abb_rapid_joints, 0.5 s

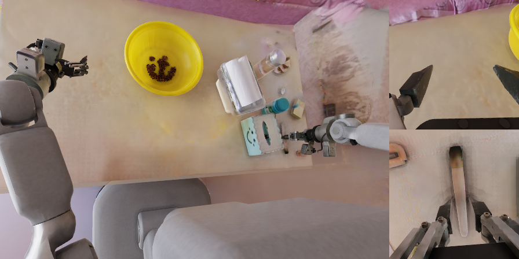R joints -147 -22 41 80 -68 13 5, 267 -563 14, 7 0 -100, 0 100 0, 28. L joints 65 -78 -48 -93 11 28 43, 532 321 133, 77 -25 -59, -31 -95 1, 88. Camera 151 200 850, 17 -34 -92, -7 -94 33
T_ROB_R: MoveAbsJ [-146.8,-21.8,41.4,80.1,-68.0,13.3,5.1], vmax, fine, tool0;
T_ROB_R: g_MoveTo 28.4;
T_ROB_L: MoveAbsJ [64.6,-78.3,-48.1,-92.7,11.0,27.9,42.6], vmax, fine, tool0;
T_ROB_L: g_MoveTo 88.2;

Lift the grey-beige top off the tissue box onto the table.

T_ROB_R: MoveAbsJ [-133.1,-16.6,35.3,84.7,-72.9,19.2,3.5], vmax, fine, tool0;
T_ROB_R: g_MoveTo 33.0;
